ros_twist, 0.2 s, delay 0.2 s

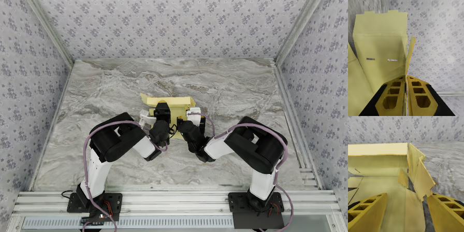R 349 -69 50, 91 6 -40, 5 -100 -2, 67. L 391 52 107, 100 2 0, 0 -1 100, 1. Camera -112 -3 855, 50 1 -86, 0 -100 -1

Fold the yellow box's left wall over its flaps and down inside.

right_twist: {linear: {x: 0.068, y: 0.006, z: -0.011}, angular: {x: 0.00, y: 0.00, z: 0.00}}
right_gripper: {position: 0.068}
left_twist: {linear: {x: 0.000, y: 0.000, z: 0.000}, angular: {x: 0.00, y: 0.00, z: 0.00}}
left_gripper: {position: 0.000}
